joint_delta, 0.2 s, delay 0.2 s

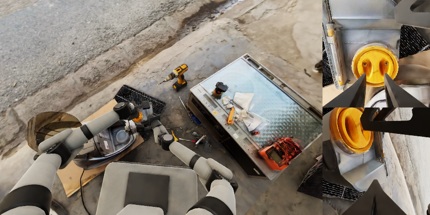R joints -21 27 -64 -89 -35 17 2, 476 43 148, 70 53 -47, 56 -1 83, 0. L joints -38 30 -56 -90 -8 61 -51, 475 127 150, 6 -6 -100, -93 -37 -4, 24. Camera 196 -109 956, 38 9 -92, 8 -99 -7

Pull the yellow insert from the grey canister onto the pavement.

R523495523501471490486500 L509490503513496497506501
